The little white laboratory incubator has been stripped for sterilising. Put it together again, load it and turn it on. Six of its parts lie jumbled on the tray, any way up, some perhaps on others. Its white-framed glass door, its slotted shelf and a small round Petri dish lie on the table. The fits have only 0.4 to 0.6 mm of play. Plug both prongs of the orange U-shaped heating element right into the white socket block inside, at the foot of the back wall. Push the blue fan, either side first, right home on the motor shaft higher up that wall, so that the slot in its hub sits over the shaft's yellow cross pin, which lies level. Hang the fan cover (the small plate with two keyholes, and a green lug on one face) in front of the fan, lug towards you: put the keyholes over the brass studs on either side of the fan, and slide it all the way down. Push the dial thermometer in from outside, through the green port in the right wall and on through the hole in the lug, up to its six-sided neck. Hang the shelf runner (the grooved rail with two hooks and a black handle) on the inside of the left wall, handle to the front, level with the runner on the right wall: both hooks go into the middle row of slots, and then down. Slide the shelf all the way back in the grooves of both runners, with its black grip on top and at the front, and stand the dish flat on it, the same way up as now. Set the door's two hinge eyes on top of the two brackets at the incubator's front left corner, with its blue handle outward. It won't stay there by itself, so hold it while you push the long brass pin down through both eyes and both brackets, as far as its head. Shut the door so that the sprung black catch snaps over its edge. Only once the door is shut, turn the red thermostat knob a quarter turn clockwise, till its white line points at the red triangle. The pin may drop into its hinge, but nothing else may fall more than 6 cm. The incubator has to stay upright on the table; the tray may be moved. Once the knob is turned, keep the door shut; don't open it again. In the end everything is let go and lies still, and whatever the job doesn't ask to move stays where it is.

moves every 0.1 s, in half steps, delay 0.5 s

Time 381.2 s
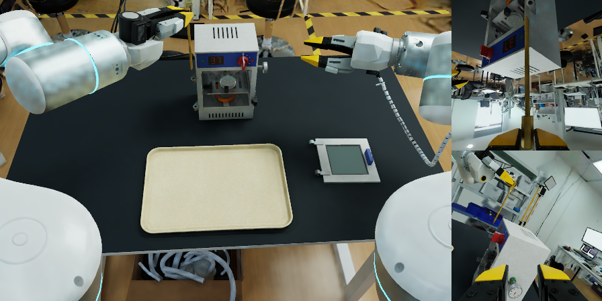C552 R546649448403511523515450585032e635559325 L476619442559524577420500560013e366568323

R555596452511450451500e448478545
R570592454508450452500e449480541
R581582455504452453500e451484539
R594572464502456456500e454486536
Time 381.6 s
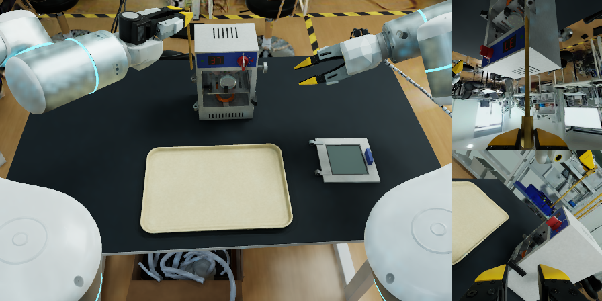C552 R545663440409542497469438573032e627553333 L476619442559524577420500560013e366568323

R599562466499458459500e455490533
R602552470496462462500e457492533
R597540475497466466500e460494530
R592532481496470470500e465496524
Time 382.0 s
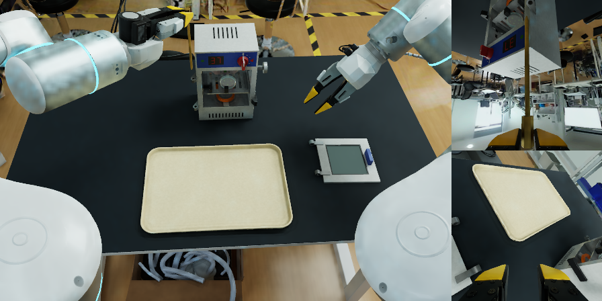C552 R557683429439573470423454544032e616548342 L476619442559524577420500560013e366568323

R584522483494474472500e470498521
R573516488494480477500e474500520
R558510492495484483500e479500514
R544506494496488487500e484500511
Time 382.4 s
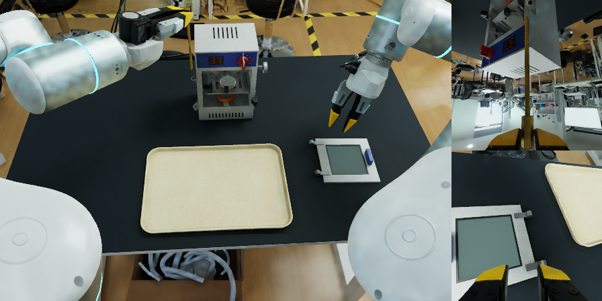C552 R575694422469585457405476521032e609546348 L476619442559524577420500560013e366568323

R526504495498492492500e490500507
R510504499e493500504
R504502499
hold
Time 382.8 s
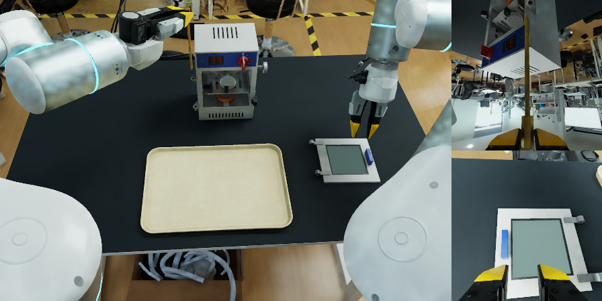C552 R594699418496587451400497502032e603545352 L476619442559524577420500560013e366568323

hold
hold
hold
R499508490499500498496
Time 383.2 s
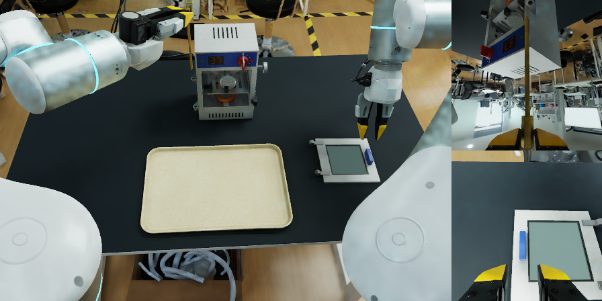C552 R598700417502587450400501497032e601545353 L476619442559524577420500560013e366568323

R499512482
R499512475
R502510479
R505510482
R506510484
R504508486
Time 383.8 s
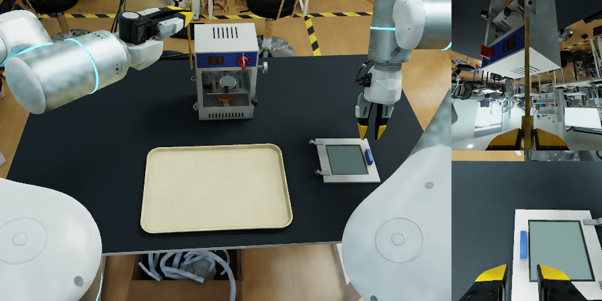C552 R598700417503587450400502497030e601545353 L476619442559524577420501560013e366568323

R505506488
R506506490
R506508492
R504508493
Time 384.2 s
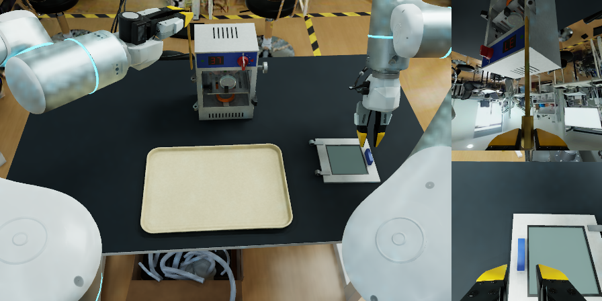C552 R598703413504586450400502497029e602545353 L476619442559524577420500560013e366568323

R504506493
R504506493
R505504495
R505504495
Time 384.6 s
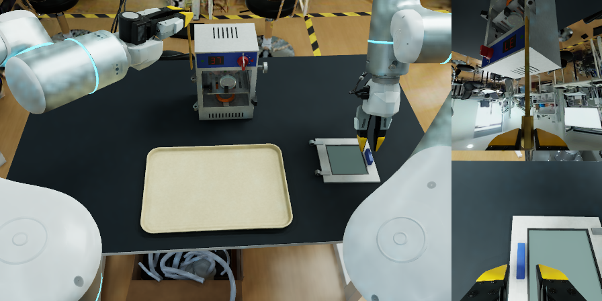C552 R598705411503586450400502497029e602545353 L476619442559524577420500560013e366568323

R503506495
R503506495
R503504495
R501506496
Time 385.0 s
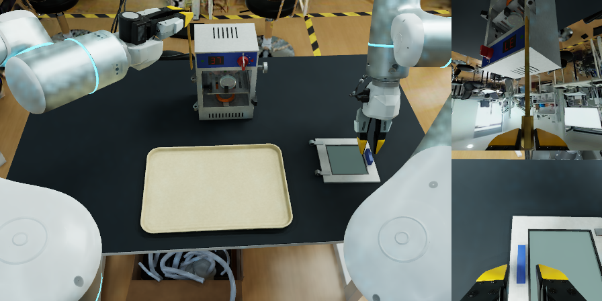C552 R598706410503586450400502497029e603546352 L476619442559524577420500560013e366568323

R500508494
R500508494
R500506494
R501506496
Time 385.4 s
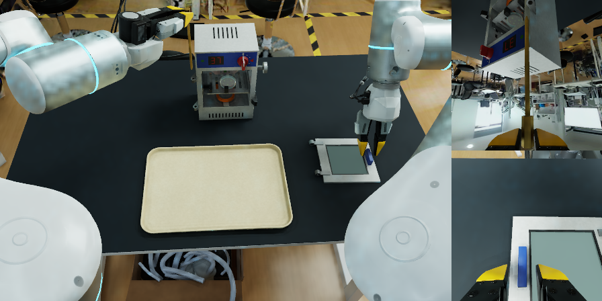C552 R598707409503586450400502497029e603546352 L476619442559524577420501560013e366568323

R500508494
R498506494
R499504496
hold
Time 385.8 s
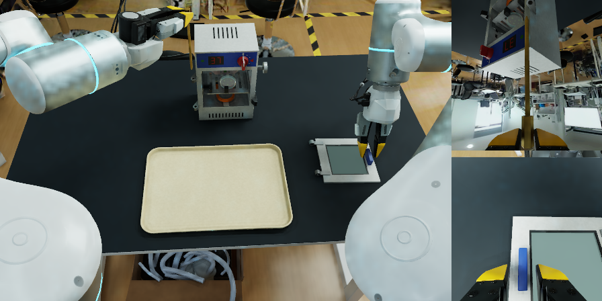C552 R598708409503586450400502497029e604546352 L476619442559524577420501560013e366568323

hold
hold
R499502498498502501472
R499502498498502501472
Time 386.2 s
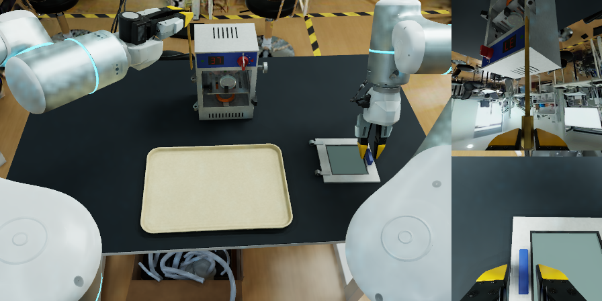C552 R599709408503586450400502497029e604547352 L476619442559524577420501560013e366568323

R500500500500500500486
R500500500500500500491
R500500500500500500491
R500500500500500500491
R500490500
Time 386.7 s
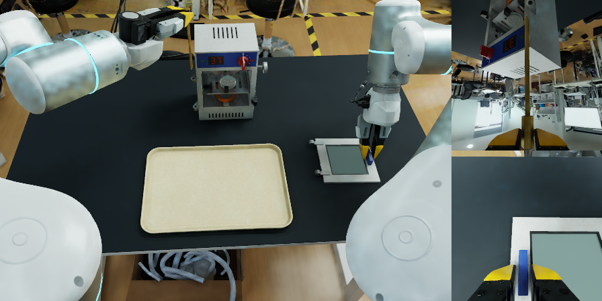C552 R598709408503586449400502498013e604547353 L476619442559524577420501560013e366568323

R500480500
R501470502
R503464503
R505462503
R502472501
R502484501
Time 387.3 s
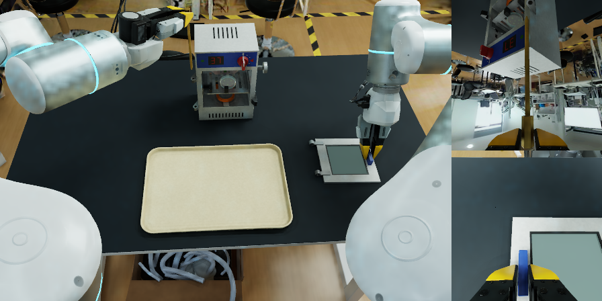C552 R598709407503586449400502498011e604547353 L476619442559524577420501560013e366568323

R502492501
R502494501
R504494501
R504494501
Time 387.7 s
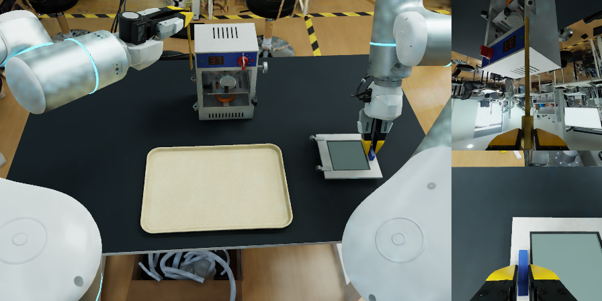C552 R598703408503586449400502497011e603543351 L476619442559524577420501560013e366568323

R504494501
R502496501
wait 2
R501488496
R502478491
R503472489
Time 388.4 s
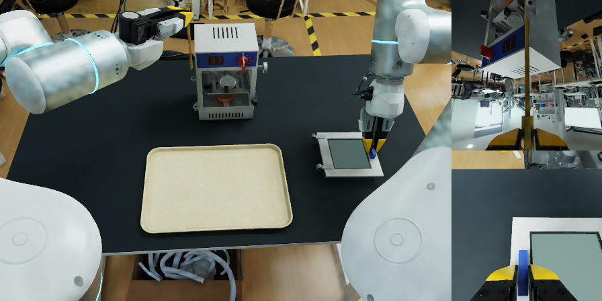C552 R598702407503586449400502498011e603542350 L476619442559524577420501560013e366568323

R501472487
R498472486
R498472486
R500472485
R500482492
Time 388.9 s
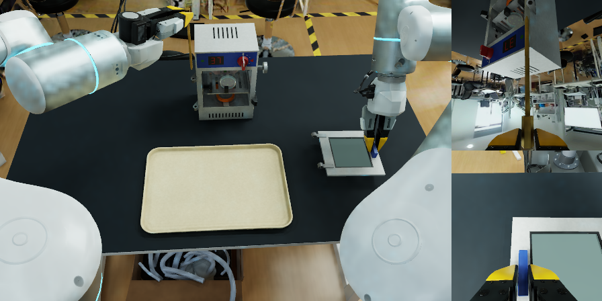C552 R598700407503586449400502498011e603541348 L476619442559524577420501560013e366568323

R500482492
R499478488
R500474485
R501472487
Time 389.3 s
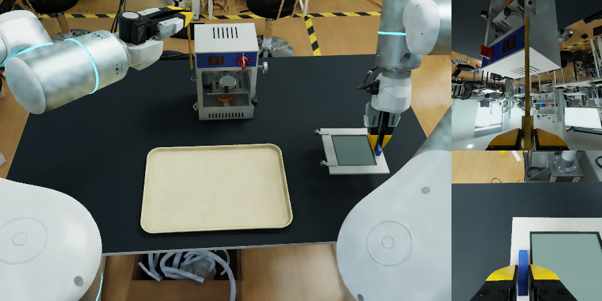C552 R599694404503586449400502498011e603536344 L476619442559524577420501560013e366568323

R498472486
R499472488
R501474487
R500482492
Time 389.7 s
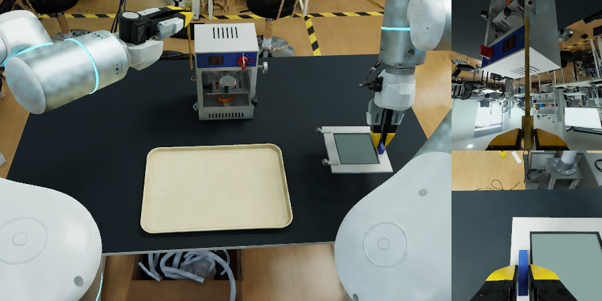C552 R599690402503586449400502498011e603533341 L476619442559524577420501560013e366568323

R499482490
R499478488
R501474487e515490471
R501472487e517492470
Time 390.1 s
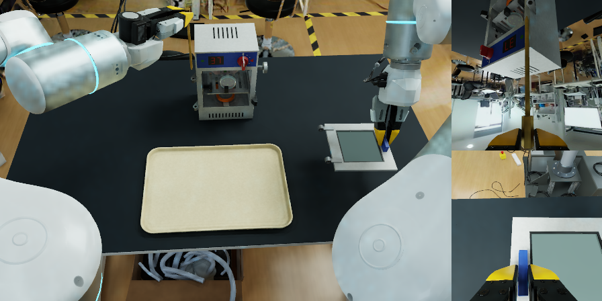C552 R599684400503586449400502498011e602529337 L476619442559524577420501560013e366568323

R497472488
R499472488
R501472487
R500482492
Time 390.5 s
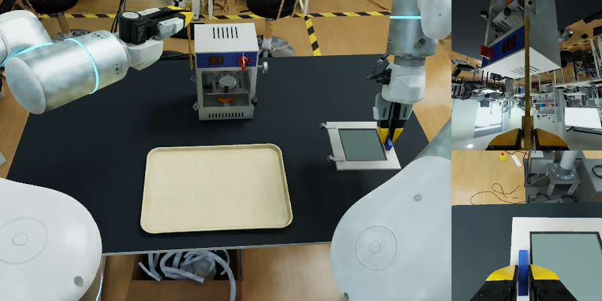C552 R599680397503586449400502498011e602526333 L476619442559524577420501560013e366568323

R500482492e519500478
R499478488e522500473
R497472490
R500472492
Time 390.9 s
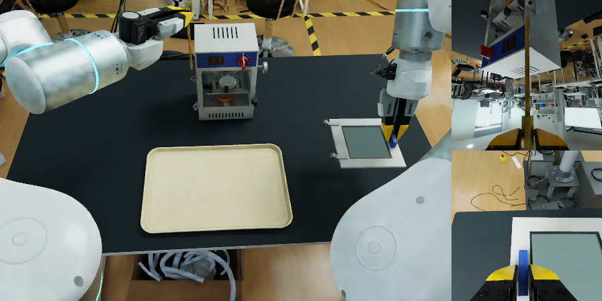C552 R599674395503586449400502498011e604524328 L476619442559524577420501560013e366568323

R499474488
R499474488
R499472488e516498469
R500480492e524504475
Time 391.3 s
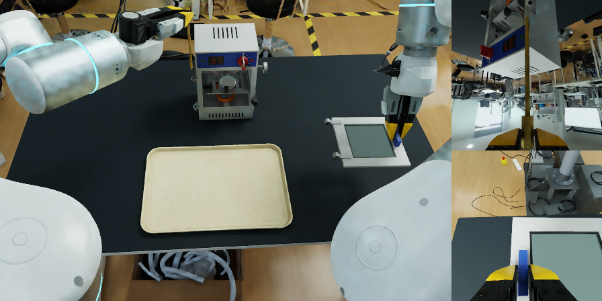C552 R599671393503586449400502497011e606523324 L476619442559524577420501560013e366568323

R496482495
R497478490
R499472488
R501472487e512496470
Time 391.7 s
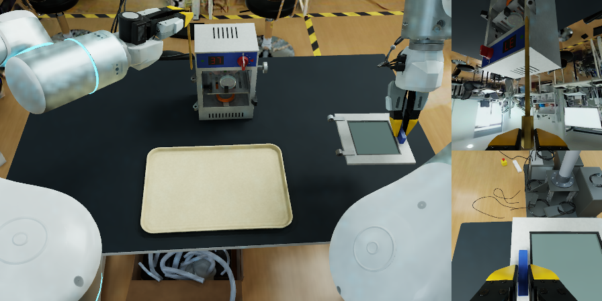C552 R599665391503586449400502498011e605520320 L476619442559524577420501560013e366568323

R499472488e517500470
R497474490
R499472490
R500482492
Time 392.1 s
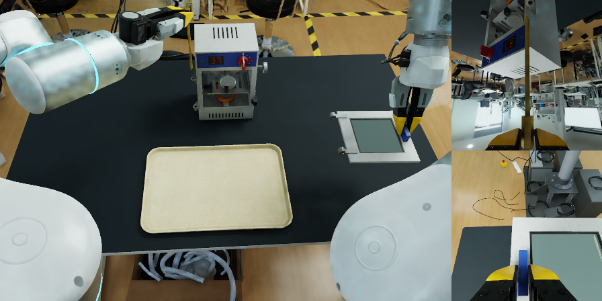C552 R599660388503586449400502498011e608519315 L476619442559524577420501560013e366568323

R499492496e511506489
Re513508496
hold
hold
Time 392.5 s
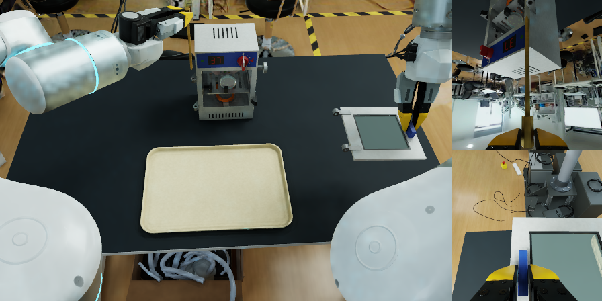C552 R600655386503586449400502498011e609518310 L476619442559524577420501560013e366568323

hold
hold
R498502501e502502501
R493510496498500494491e502504506
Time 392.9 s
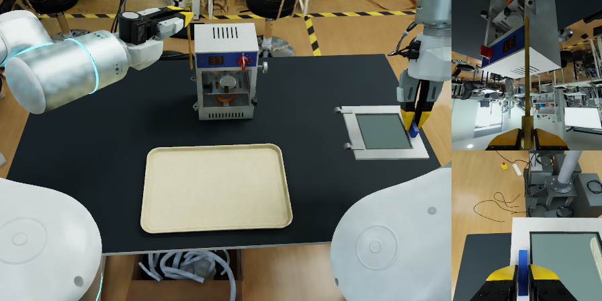C552 R600653385503586449400502498011e610518307 L476619442559524577420501560013e366568323

R487518491496498487491e500504515
R475526484497494482491e498506521
R467534480496492476491e498508530
R463536479498492471491e499512535
R460538482502490468491e497514540
R456536485505486467491e495514543
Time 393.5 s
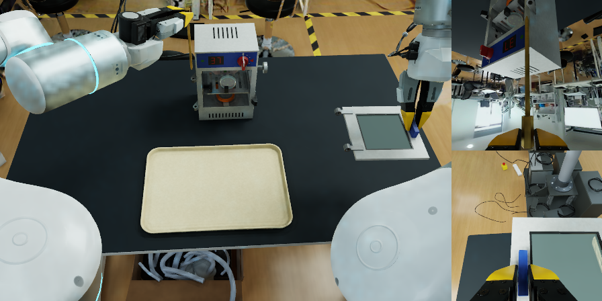C552 R600654385505586449400506499011e610519308 L476619442559524577420501560013e366568323

R456532491511484466491e494516545
R454528498517484464491e494518547
R450524506524482466491e492518548
R446520513529480469491e491518548
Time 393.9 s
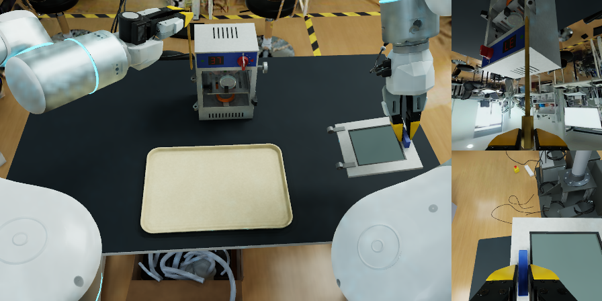C552 R596659382523583449403526497011e610520313 L476619442559524577420501560013e366568323

R441514519532480474491e490518546
R434508525536480480491e489520544
R433502527539480485491e491518542
R428500526539480489491e490518538
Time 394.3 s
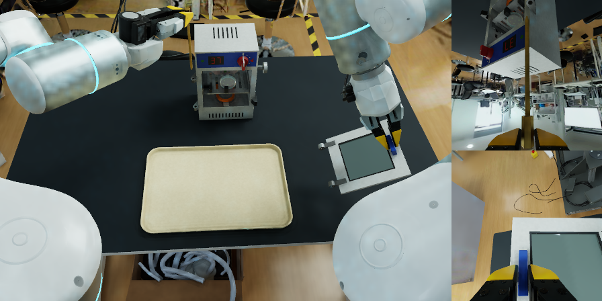C552 R592664381546579459413548496011e609522319 L476619442559524577420501560013e366568323

R428498524536482494491e489516536
R430496524533482499491e488516532
R437494520530484502491e490512525
R446494515526488503491e492512523
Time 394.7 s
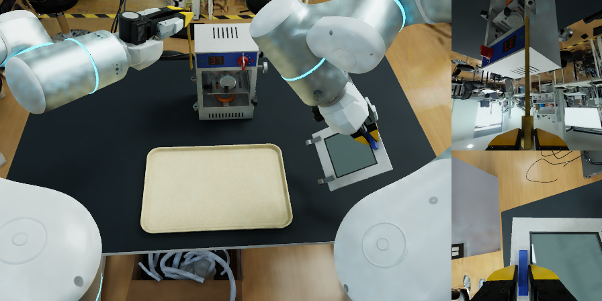C552 R582665387566574489426567505011e608526328 L476619442559524577420501560013e366568323

R457496510518490503491e493510521
R472500504509494502491e496508514
R485502500e496504509
R492504500
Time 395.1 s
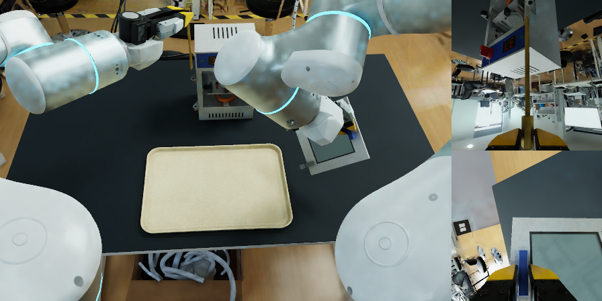C552 R570663393569571515427567516011e606529334 L476619442559524577420501560013e366568323

R496504499
R498504499
R498504499
R498504499
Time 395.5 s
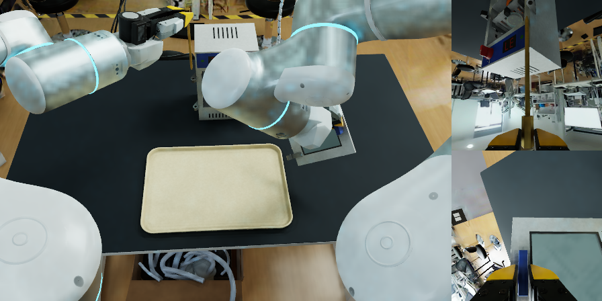C552 R563662395567570527425563521011e605530337 L476619442559524577420501560013e366568323

R498504499
hold
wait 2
R499502504504498501491e499502502
R490506515513496501491e494506514
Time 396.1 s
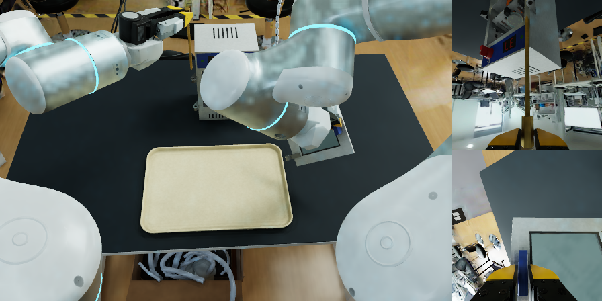C552 R563662395567570527425563520011e605530337 L476619442559524577420501560013e366568323

R478512525523494502491e484514531
R458520536533488505491e475524546
R439526542541484512491e469530554
R421530538543480519491e463534560
R405532533542476524491e459538561
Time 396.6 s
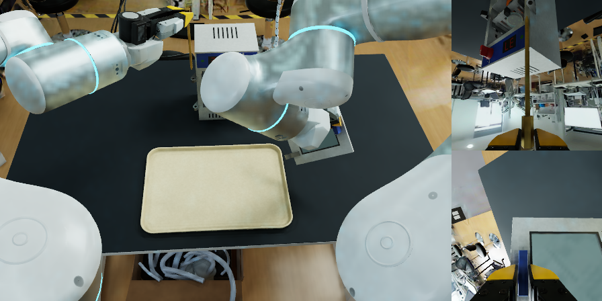C552 R563662397566569530425563522011e604531338 L476619442559524577420501560013e366568323

R394532523540474531491e456540560
R385532511532474535491e457540555
R390530499526474534491e460538549
R399524495520478534491e464534541
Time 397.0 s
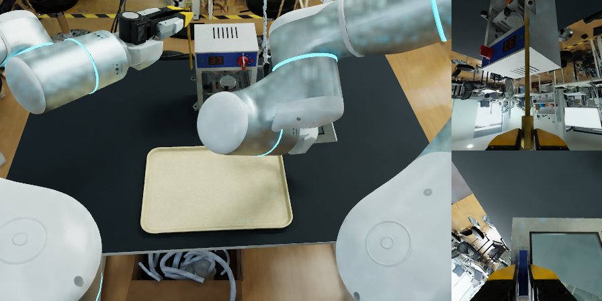C552 R554665406559561552419549533011e600535347 L476619442559524577420501560013e366568323

R422520488511482526491e471526531
R450512491506488515491e482518517
R479508493502494506491e490510509
R495504495
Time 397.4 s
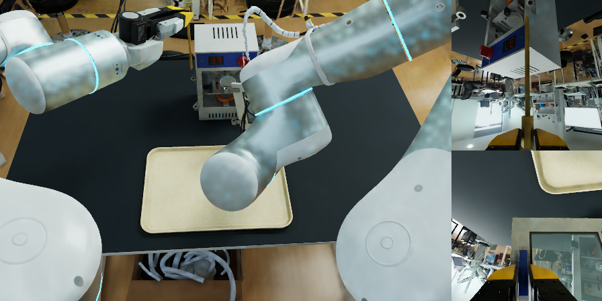C552 R534669412535553577406519529011e592543358 L476619442559524577420501560013e366568323

hold
hold
hold
R490510525e490508509
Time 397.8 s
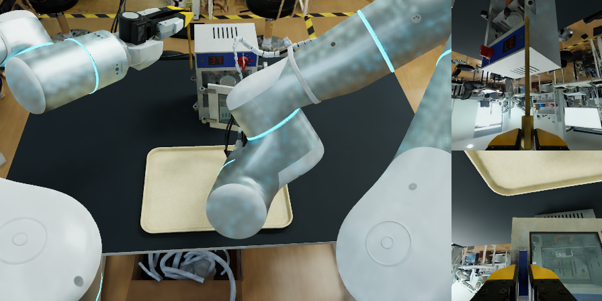C552 R520672411518550584402501520011e587547363 L476619442559524577420501560013e366568323

R469532581e470522525
R459548630e452536536
R471542618502502501491e459534532
R492522560e480518516
R500510515
R499504498
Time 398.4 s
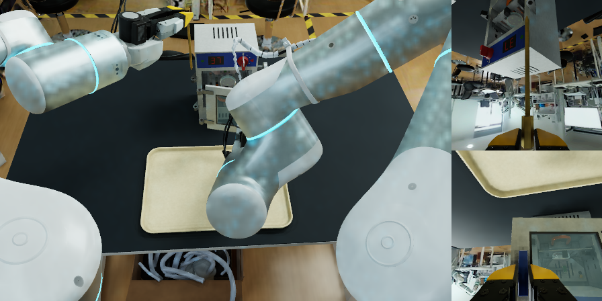C552 R518674414517551584402501519011e586548364 L476619442559524577420501560013e366568323

hold
hold
R501502502 L501504504502502499490
R500502506 L500510508
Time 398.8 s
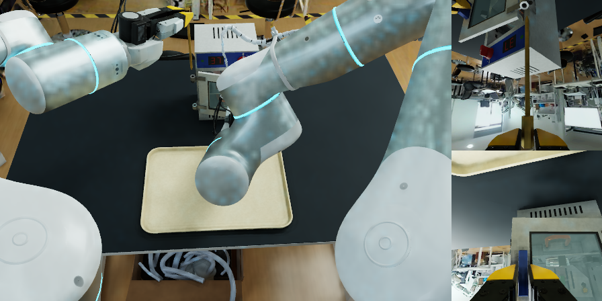C552 R513680431517550585402500520011e580553369 L476619442559524577420501560013e366568323

R500502506 L501514510500504500490
R502502506 L502512508e511496518
R501502504 L500516508
R502500506 L502512506502502501490
R499500504 L499510504
